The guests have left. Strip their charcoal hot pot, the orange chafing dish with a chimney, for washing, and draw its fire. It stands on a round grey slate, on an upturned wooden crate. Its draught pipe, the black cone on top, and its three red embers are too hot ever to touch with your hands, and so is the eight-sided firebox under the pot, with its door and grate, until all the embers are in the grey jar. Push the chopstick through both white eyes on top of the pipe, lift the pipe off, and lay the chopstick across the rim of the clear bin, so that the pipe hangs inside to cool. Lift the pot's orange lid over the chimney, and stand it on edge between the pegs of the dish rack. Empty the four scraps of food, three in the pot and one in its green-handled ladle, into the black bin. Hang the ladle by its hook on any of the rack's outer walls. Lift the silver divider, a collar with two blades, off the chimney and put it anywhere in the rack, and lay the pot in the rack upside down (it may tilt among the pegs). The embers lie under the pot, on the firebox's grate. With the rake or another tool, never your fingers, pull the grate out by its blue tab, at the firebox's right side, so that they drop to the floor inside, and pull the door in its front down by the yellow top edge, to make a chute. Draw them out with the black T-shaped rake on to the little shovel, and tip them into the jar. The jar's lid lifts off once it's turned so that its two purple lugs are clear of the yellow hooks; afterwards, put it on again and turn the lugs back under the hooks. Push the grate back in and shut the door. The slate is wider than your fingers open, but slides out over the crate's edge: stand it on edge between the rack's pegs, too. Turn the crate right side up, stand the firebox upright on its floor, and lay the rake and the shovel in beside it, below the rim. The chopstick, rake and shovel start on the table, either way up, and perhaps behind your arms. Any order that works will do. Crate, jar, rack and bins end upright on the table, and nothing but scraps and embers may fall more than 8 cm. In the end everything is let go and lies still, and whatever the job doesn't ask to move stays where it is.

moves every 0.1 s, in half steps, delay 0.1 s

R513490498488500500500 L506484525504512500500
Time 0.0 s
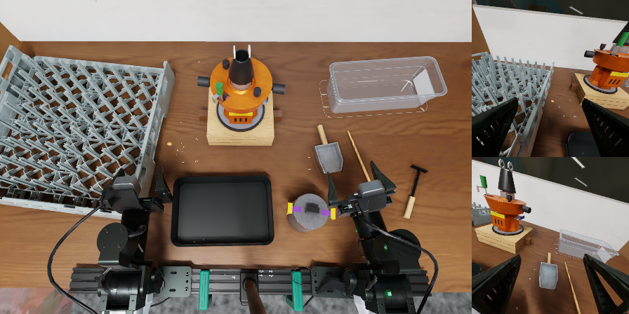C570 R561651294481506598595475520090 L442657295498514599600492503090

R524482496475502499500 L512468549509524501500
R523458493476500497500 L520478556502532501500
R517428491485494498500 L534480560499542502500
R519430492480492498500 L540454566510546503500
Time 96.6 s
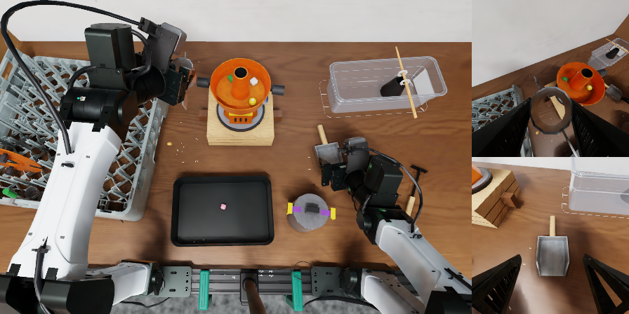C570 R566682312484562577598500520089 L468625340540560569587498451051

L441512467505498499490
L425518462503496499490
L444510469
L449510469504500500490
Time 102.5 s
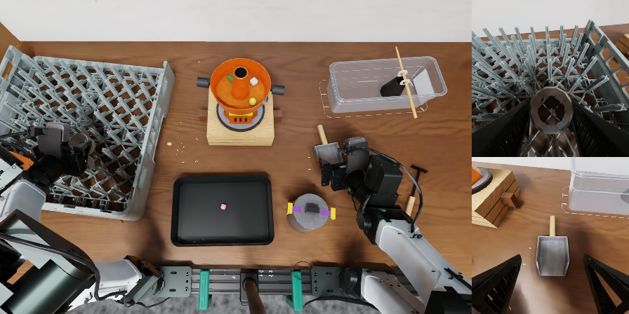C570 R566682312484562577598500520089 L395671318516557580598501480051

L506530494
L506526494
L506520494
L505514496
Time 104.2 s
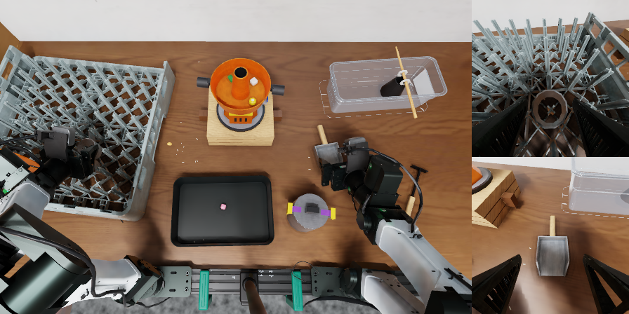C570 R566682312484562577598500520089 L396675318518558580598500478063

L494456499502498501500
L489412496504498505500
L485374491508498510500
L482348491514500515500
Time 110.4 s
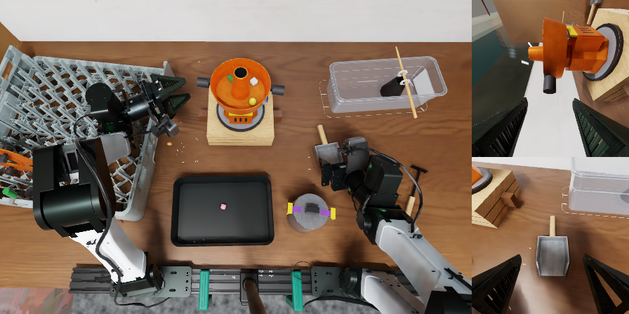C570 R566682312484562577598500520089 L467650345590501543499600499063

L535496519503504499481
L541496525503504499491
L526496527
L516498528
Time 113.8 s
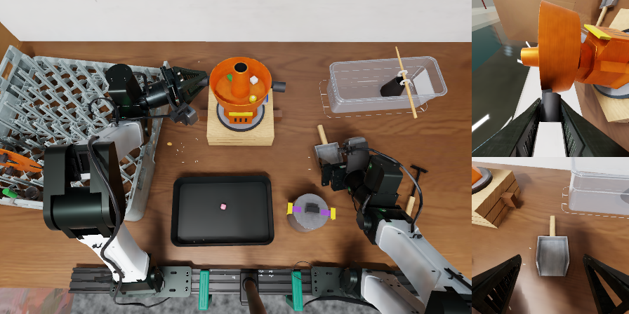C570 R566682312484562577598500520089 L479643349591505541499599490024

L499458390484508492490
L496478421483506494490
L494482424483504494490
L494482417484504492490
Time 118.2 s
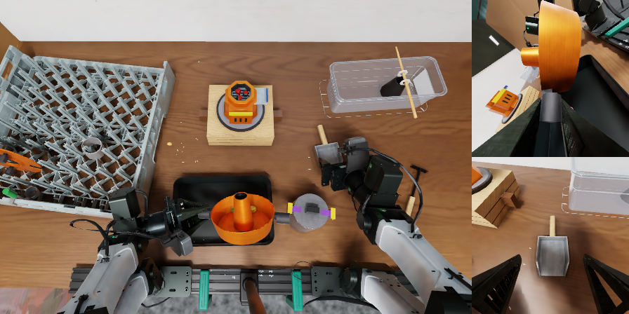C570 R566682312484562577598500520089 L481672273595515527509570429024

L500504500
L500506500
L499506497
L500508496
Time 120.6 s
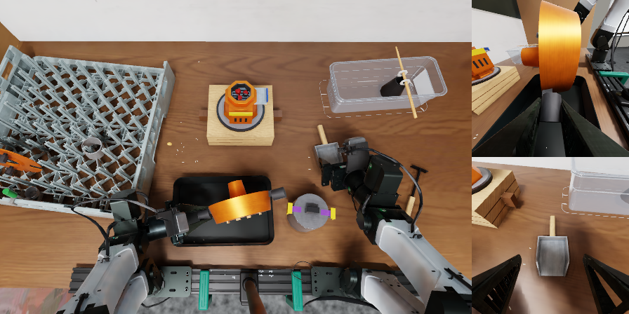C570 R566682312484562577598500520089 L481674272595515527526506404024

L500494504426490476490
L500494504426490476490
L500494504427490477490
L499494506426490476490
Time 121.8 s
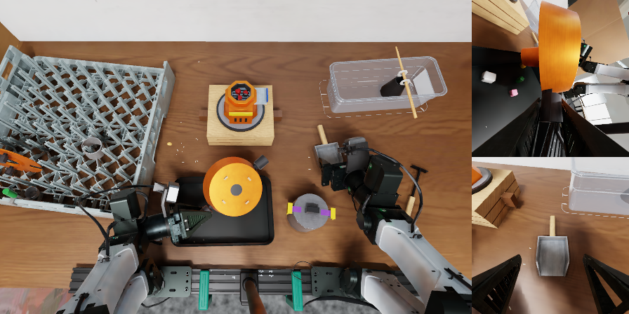C570 R566682312484562577598500520089 L481674272595514527525413457024

L499492506506500501490
L499490509511502502490
L499492506509502501490
L499494506509502501490
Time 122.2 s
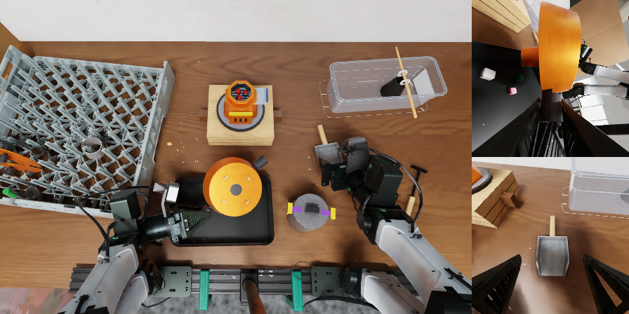C570 R566682312484562577598500520089 L481674272595514527524412459024

L499492506509502501490
L499492506506502501490
L500494504
hold
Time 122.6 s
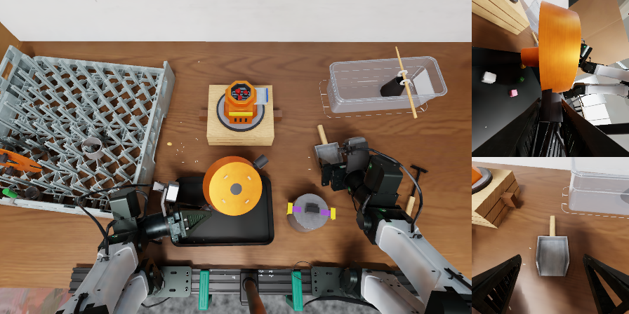C570 R566682312484562577598500520089 L481673272595514527525414456024

hold
hold
L497450505504500500490
L493400512509500501490
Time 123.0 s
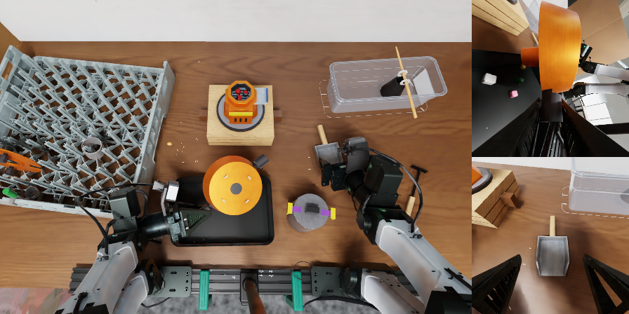C570 R566682312484562577598500520089 L481673272595514526525412458024

L464380548512490500490
L439390578505482499490
L432428583503480502490
L435454573510484506490
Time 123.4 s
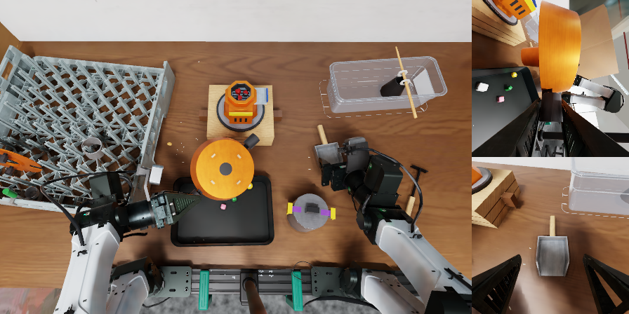C570 R566682312484562577598500520089 L475655280594514532524407471024

L441464563508486507490
L457480544506490506490
L457482544500490504490
L455482548488486500490
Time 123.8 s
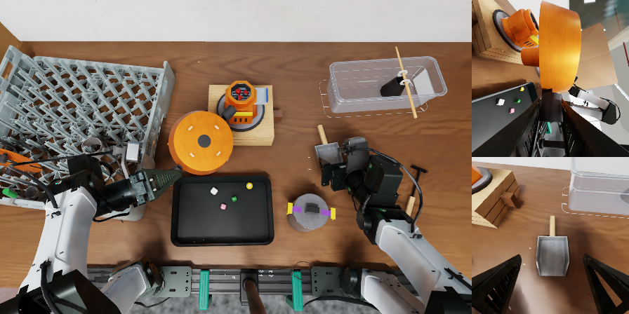C570 R566682312484562577598500520089 L466649291591514539527408471024

L444480558484484500490
L458484543480486498490
L456486546477484496490
L452486548474482493490
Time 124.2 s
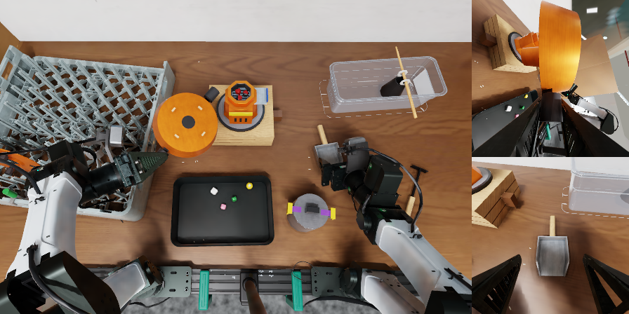C570 R566682312484562577598500520089 L458645299588516545530408476024

L442480558471478490490
L455486543474482489490
L455488543471482487490
L450488552471482487490
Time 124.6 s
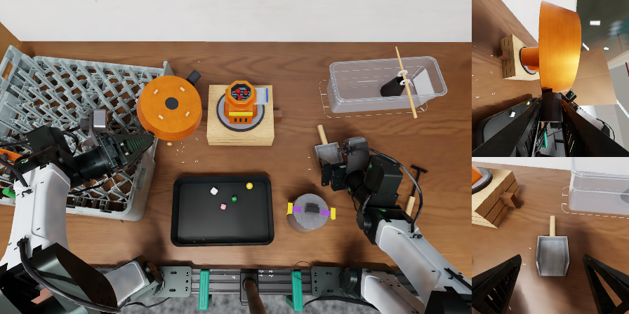C570 R566682312484562577598500520089 L451642308584518552530406485024

L440486562471478490490
L453490547476482490490
L454492545472480488490
L448492552472480488490
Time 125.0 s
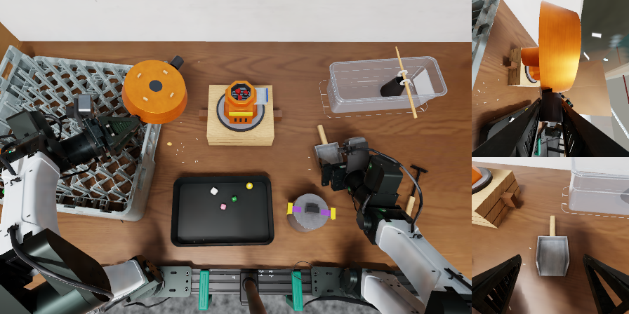C570 R566682312484562577598500520089 L443639317580519557527404494024

L437490562469476489490
L448496548475480492490
L448498548475478492490
L444500555475478492490
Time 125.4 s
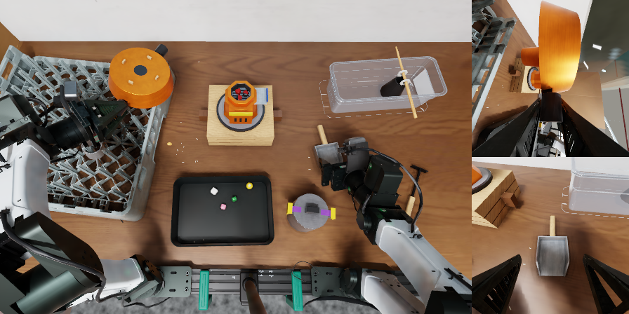C570 R566682312484562577598500520089 L435638326576522561523403505024

L433498565473474491490
L445502549476478493490
L444504550476478493490
L440502557478476494490
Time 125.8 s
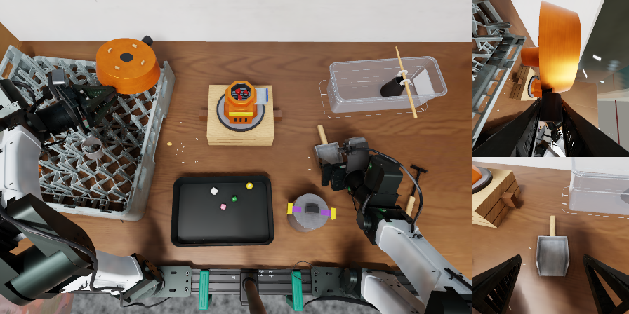C570 R566682312484562577598500520089 L427637335571525565519403516024

L430502566477474496490
L442504549479476497490
L440510550477476496490
L437512555475474495490
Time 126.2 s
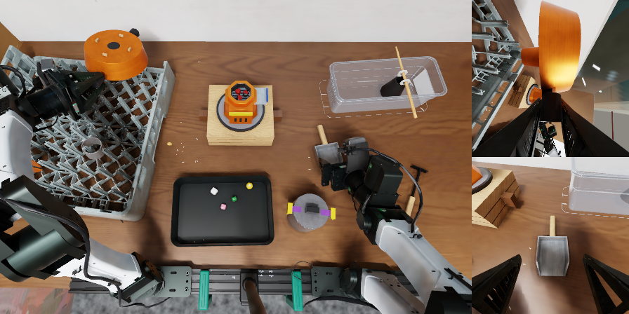C570 R566682312484562577598500520089 L420637344567528569514404525024

L430516563474472493490
L443516545477476496490
L455532529481480496490
L466540517487484499490
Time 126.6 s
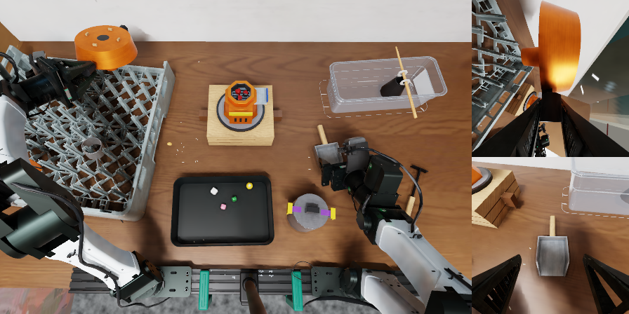C570 R566682312484562577598500520089 L412639352562532571508407535024

L471544517488486500490
L474546512488486500490
L476546509488488500490
L481544505488488500490
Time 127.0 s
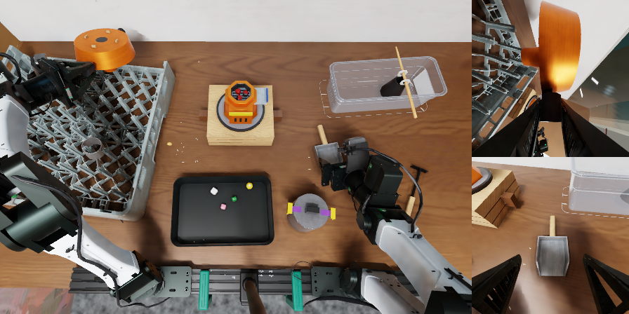C570 R566682312484562577598500520089 L410643355560533573507407537024

L482544503488490500490
L482544503487490499490
L482544503488490500490
L483538501488490500490
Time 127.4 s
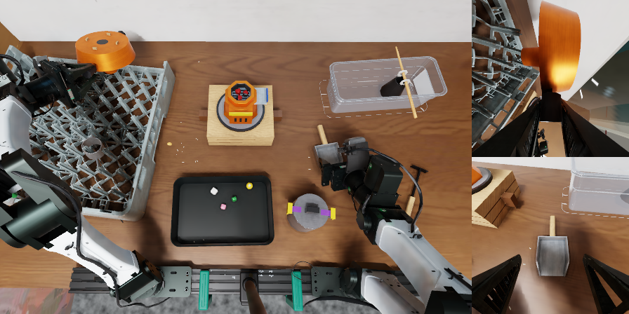C570 R566682312484562577598500520089 L409646356560534573506408538024

L487528499491492499490
L492520498492494498490
L492520498494494499490
L490520497494494499490
L493520496492494498490
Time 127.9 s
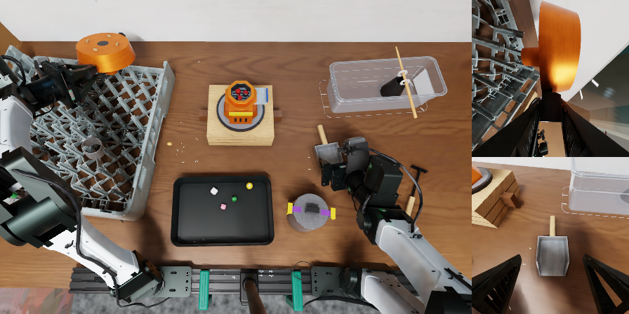C570 R566682312484562577598500520089 L408647357559534573506408538024

L493522496492494498490
L493522496492494498490
L493522496492494498490
L493518496494494499490
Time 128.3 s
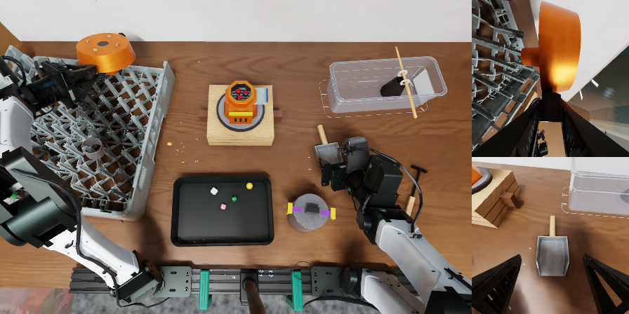C570 R566682312484562577598500520089 L408648356559534573505408539024

L492512498496494500490
L492508498
L496502500
hold
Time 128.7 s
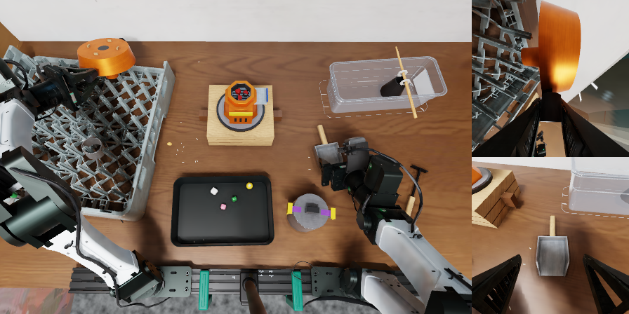C570 R566682312484562577598500520089 L408650356558536573503409542024

hold
L502496501
L500496500
L502494501
L502520497
L504544493503502502490
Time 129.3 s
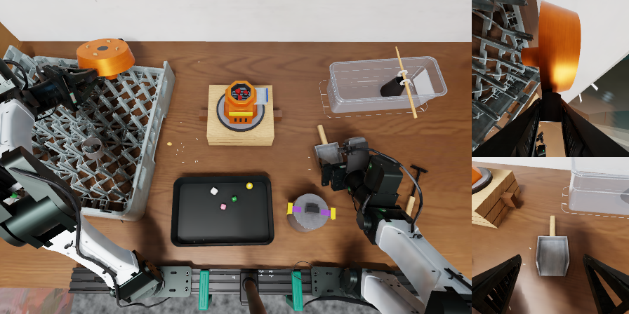C570 R566682312484562577598500520089 L407651356557536574503409541024

L504560489
L504558489500504500490
L503562488495502497490
L502558489490500497490
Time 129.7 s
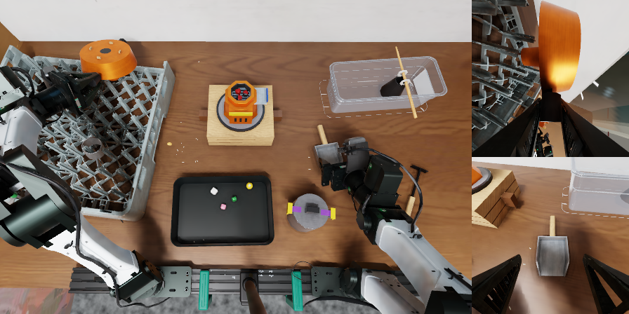C570 R566682312484562577598500520089 L408654356558532575507407535024

L501566491487498495490
L498552496492498498490
L498538496
L498526499
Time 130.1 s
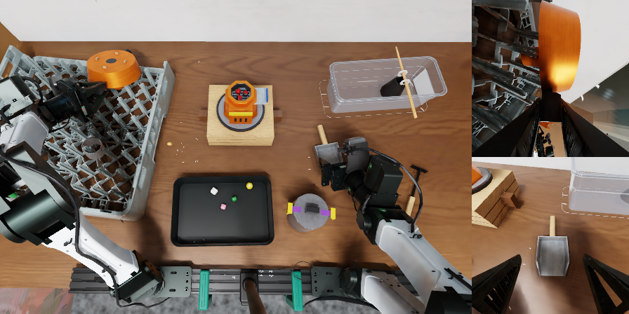C570 R566682312484562577598500520089 L408662354558534574505408539024

L498526499
L498528499
L498532499
L498534499
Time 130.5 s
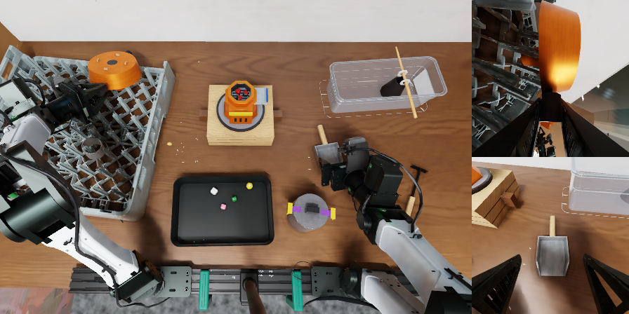C570 R566682312484562577598500520089 L408664354558534574505408538024

L497528498495498497490
L496526500492498498490
L496526500492498498490
L496524500492498498490
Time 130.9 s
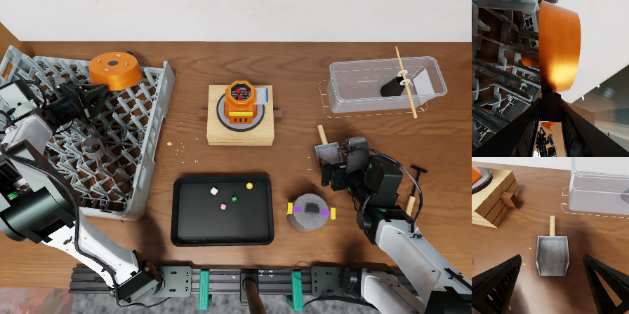C570 R566682312484562577598500520089 L408665354558534574506408538024

L496524500492498498490
L496524500492498498490
L496524500492498498490
L496524500493496496490
L496522500491496495490
L497520498491496495490
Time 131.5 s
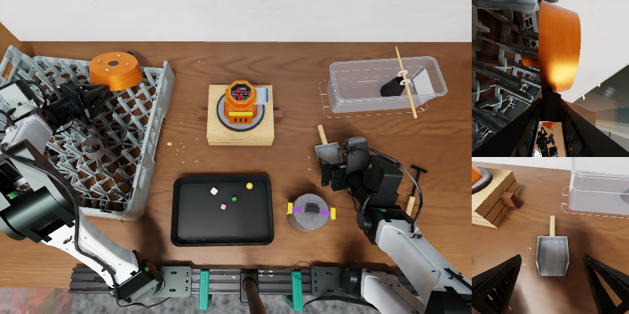C570 R566682312484562577598500520089 L408665354559534574507407537024

L495520497491496495490
L495518497490496497490
L495518497492496498490
L493494503
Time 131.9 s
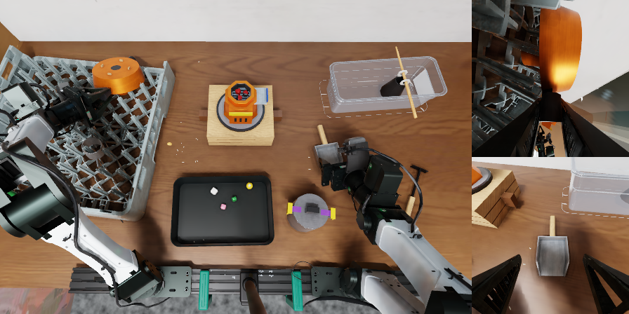C570 R566682312484562577598500520089 L409668354560535572503409541024

L495494501
L495494501
L495494501
L497494501
L497494501
L497494501
L497494501
L497494501
L497494501
L497494501
L497494501
L497494501
L497494501
L497494501501498503514
L497494501502498501510
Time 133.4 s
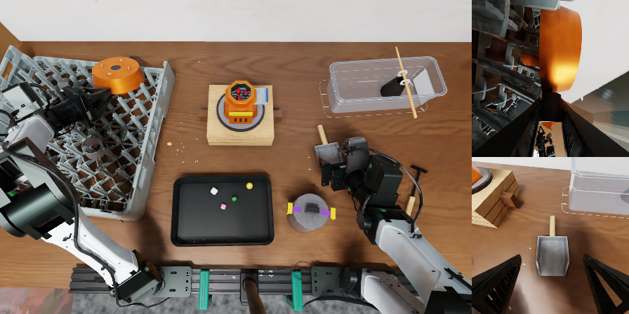C570 R566682312484562577598500520089 L408669354559535572503409541025

L497496501502498501508
L514490497503506495500
L521488496504510493500
L521488496504510493500
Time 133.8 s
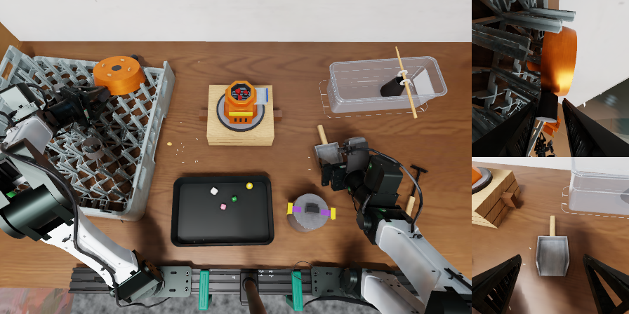C570 R566682312484562577598500520089 L405670354554539575505410543035

R500528512 L509476482506510494500
R499556521500504500500 L492466467505508496500
R497576512493504500500 L474446459507506500500
R496578500488504500500 L457428458511504504500
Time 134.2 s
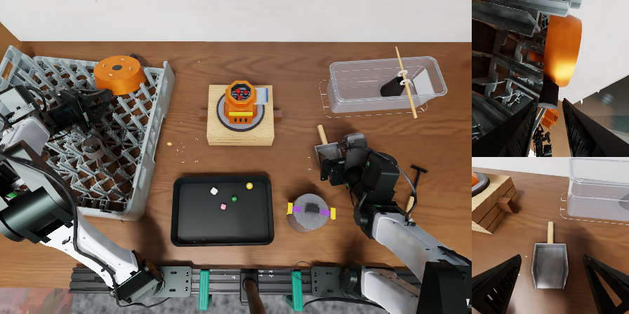C570 R566685316485559579598499520089 L406668350558538572500411546035

R498550496491504499500 L466434479515504509500
R498542496493504500500 L484428481520510517500
R497538501 L500430472517516517500
R496534495495502501500 L519444472521526527500
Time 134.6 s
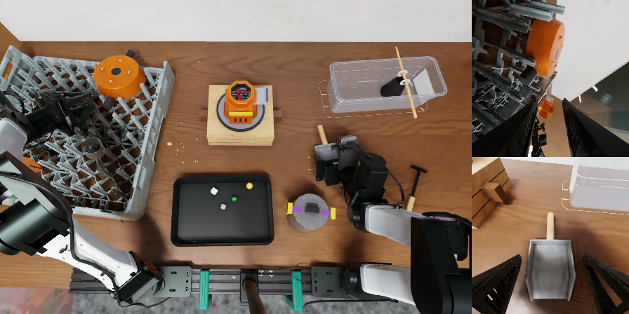C570 R566692318486560578598498519089 L403659343559537571500411546035

R497526489492502502500 L530460481531532537500
R498512492 L544480485534538544500
R498510492 L552492482533540543500
R498510492 L560496482533542543500
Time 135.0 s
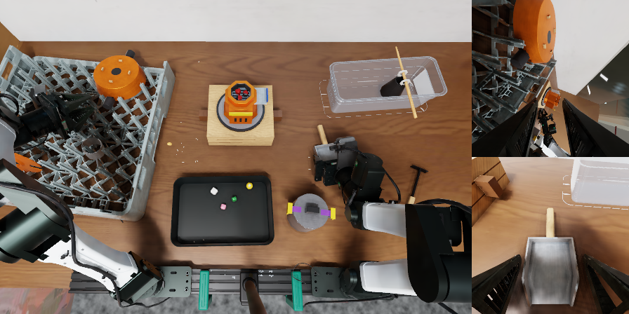C570 R566695318486562578598499518089 L407653337564539567517409537035

R498510492 L563502480531544542500
R498510492 L564510475530544539500
R498508492 L562516474528542538500
R499506495 L562518474528542538500
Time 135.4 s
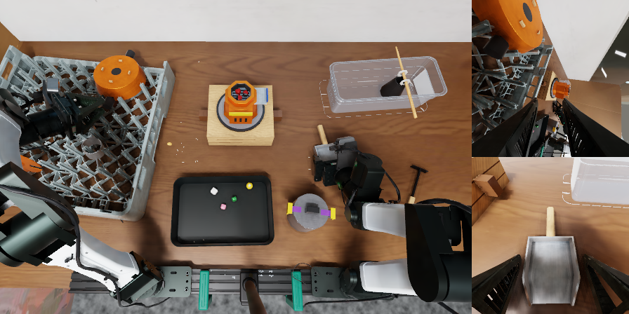C570 R566695317486562577598500518089 L417651333569541559539410518035

R499504497 L563516473528544535500
L562516470527544533500
L561518472527544533500
L561518472528544531500
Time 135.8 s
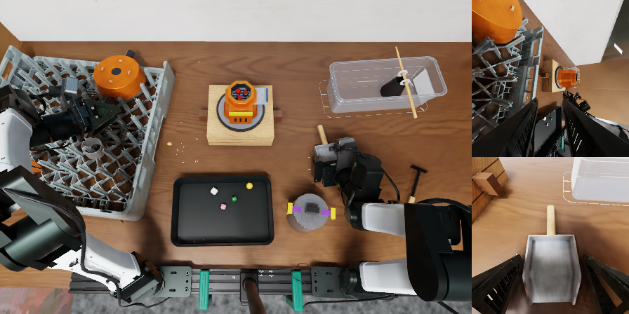C570 R565696317486563577598500518089 L426652329574545550554416497035

L561516472526546530500
L561516469527546528500
L560518470528546526500
L561518469528546526500
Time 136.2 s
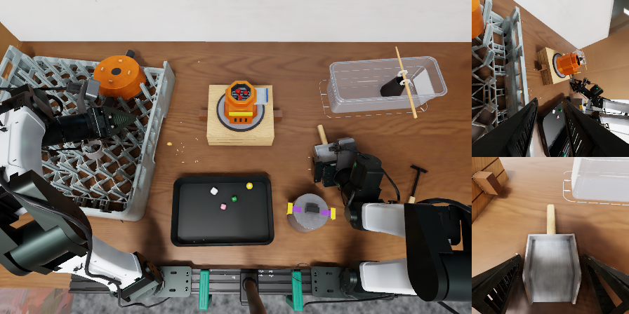C570 R565696317486563577598500518089 L436652324577549541561426474035

L561516469528546524500
L559516468526546523500
L558516469527546521500
L558516469525548520500
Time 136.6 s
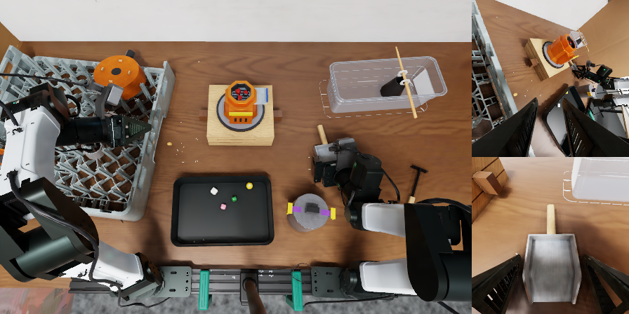C570 R565696317486563577598500518089 L445652320579553531561438450035

L559516468526548518500
L557516467527548516500
L557516467526548515500
L557516467526548515500
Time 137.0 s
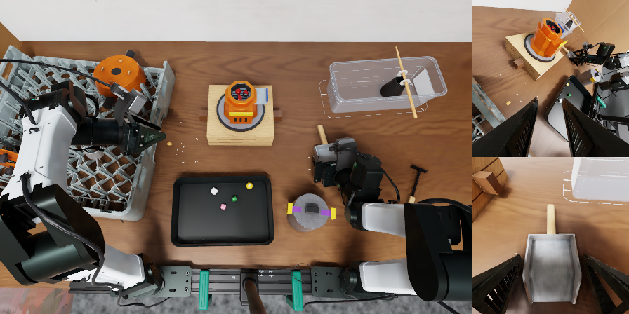C570 R565696317486563577598500518089 L454653315580556520551452429035

L557516467526548515500
L556516466525546513500
L555514467524546510500
L553514466524548510500
